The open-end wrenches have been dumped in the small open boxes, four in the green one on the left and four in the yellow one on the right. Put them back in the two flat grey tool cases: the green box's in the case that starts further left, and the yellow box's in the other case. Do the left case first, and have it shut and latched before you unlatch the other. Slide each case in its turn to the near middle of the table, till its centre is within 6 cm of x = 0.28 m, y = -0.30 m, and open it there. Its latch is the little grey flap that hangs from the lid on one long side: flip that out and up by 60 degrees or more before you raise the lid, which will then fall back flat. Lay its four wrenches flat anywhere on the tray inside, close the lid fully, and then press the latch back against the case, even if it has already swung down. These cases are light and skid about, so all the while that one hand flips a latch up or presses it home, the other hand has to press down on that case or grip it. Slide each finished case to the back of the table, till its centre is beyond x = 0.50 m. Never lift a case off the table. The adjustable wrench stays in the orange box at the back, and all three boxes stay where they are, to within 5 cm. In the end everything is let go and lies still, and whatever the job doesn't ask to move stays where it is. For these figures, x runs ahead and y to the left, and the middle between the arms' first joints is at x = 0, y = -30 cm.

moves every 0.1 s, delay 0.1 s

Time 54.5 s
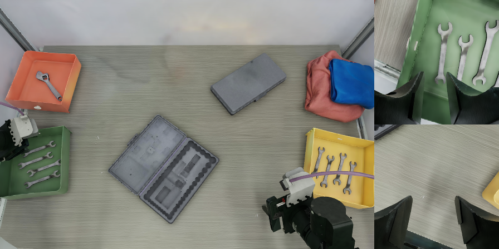C568 R558688271473569567593501536061 L379706316541585532543513411032

R500497502 L501505495498499496500
R500498501 L502504495498499496500
L502503496498499497500
L503500498
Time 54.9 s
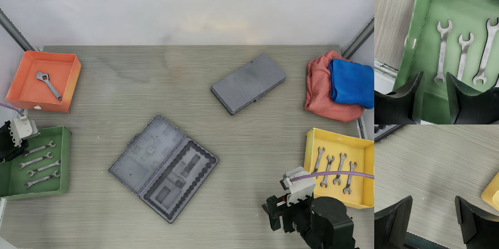C568 R558687272473568568593501536061 L378708315542585531544511411032

L504498499
L504498499
L503498500
L503498501
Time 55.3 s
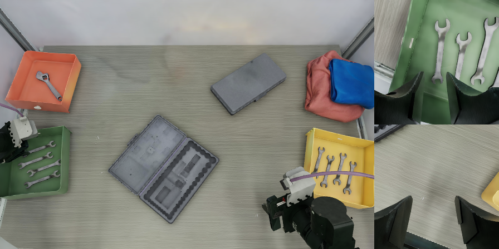C568 R558687272473568568593501536061 L378708314543585530544510411032

L502498502
L501498502
L500498502
L500498502
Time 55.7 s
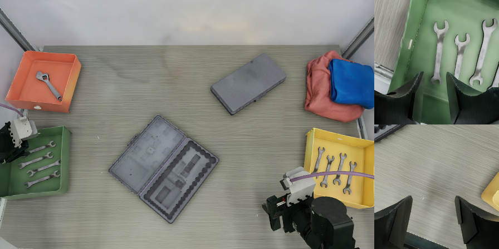C568 R558687272473568568593501536061 L379708314543585530544509411032

L500498502
L499499502
L500499502
L499498502
L499499501
L499499501
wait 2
L501501502
L503503502500501499500
L507509505499502498500
L512514507498503498500
L515519507496504497500
L517521507496505497500
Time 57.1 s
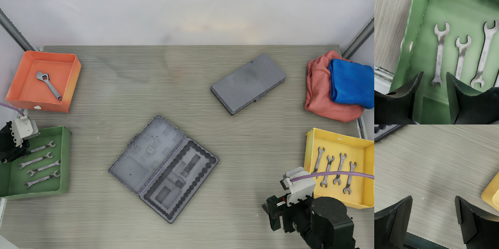C568 R558687272473568568593501536061 L380711315545584528543507410032

L511517506497504498500
L506513504498502499500
L502508502
L502506502499501499500
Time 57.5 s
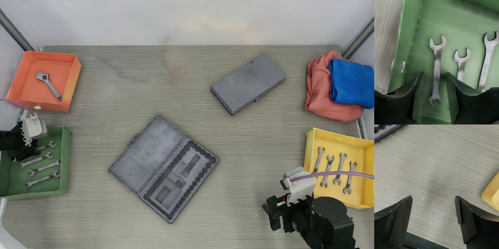C568 R558687272473568568593501536061 L383715316548584524541503409032

L501506502
L502506502
L503506500
L503506500
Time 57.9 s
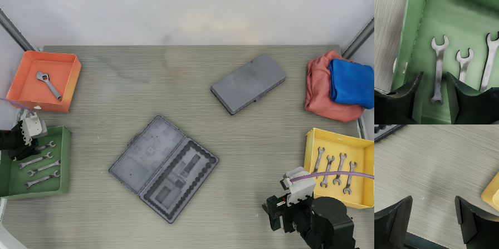C568 R558687272473568568593501536061 L383715317548584524541503409032

L503506500
L503505500
L503506500
L503505500
L503505500
L503505499
L502505499
L502505499
L502505499
L503505499
L503505499
L503502498
L503500498500501500500
L503495498501500501500
L503491497
L504491496
L504491495
L504491495
L504491495
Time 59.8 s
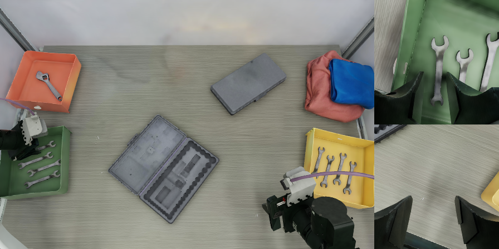C568 R558687272473568568593501536061 L383715317548584524541503409032

L503491496
L503491496
L502493496
L500495498
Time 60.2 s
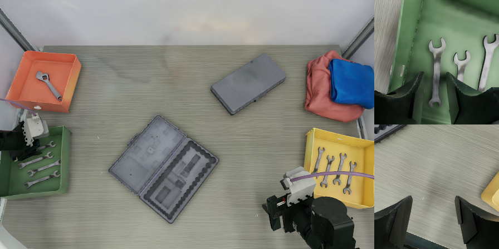C568 R558687272473568568593501536061 L385715316548584524540503408032

L497498499500499500500
L496501500
L496503500
L496504500499499500500
L496505500
L496505500
L496505500
L496505500
L496505500
L496505500
L496505500
L496505500
L496505500
L496505500
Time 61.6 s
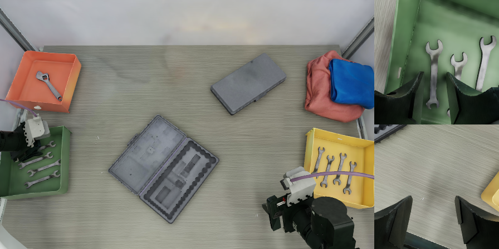C568 R558687272473568568593501536061 L385715316549584524540503408032

L497505500
L498504500
L498504500
L498504500
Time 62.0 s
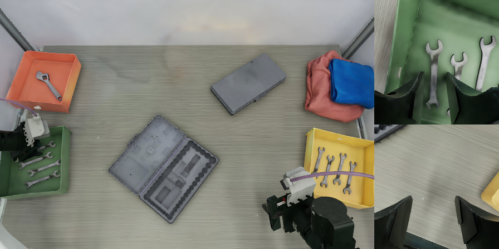C568 R558687272473568568593501536061 L385715316549584523540502408032

L498505500
L498504500
L498505500
L497505500
L498505499
L498502499
L498499500500500501500
L497495501501500501500
L497491502502500502500
L496491503503500502500
L495490505503500502500
L495490504503500502500
L495490504503500502500
L495490505503500502500
L495490505503500502500
L495492505503500502500
L495494505503500502500
L496497505502500502500
L496500505501500501500
L496502504
L496504504
L496504503
L496505503500500501500
L496505503
L496505503
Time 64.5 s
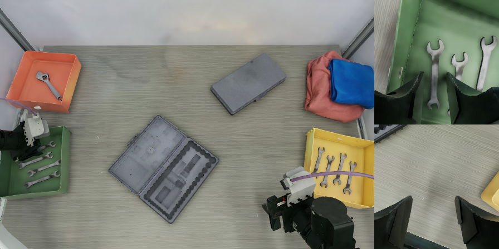C568 R558687272473568568593501536061 L385715316549584523540501409032

L496505503
L496505502
L497505503
L497504503
L497504503
L496504502
L496504502
L496504502
L497504503
L497504503
L497504503
L497502503
L497499503502501502500
L497495503503501502500
L496491504504501503500
L496491505504501503500
L496490506504501503500
L496490505504501503500
L495490505504501503500
L495490505504501503500
L496490505504501503500
L496492506504501503500
L496494506504501503500
L496497505503501502500
L496500505
L496502505502501502500
L496504505
L496504505
L495505505501501501500
L495505505
L496505505
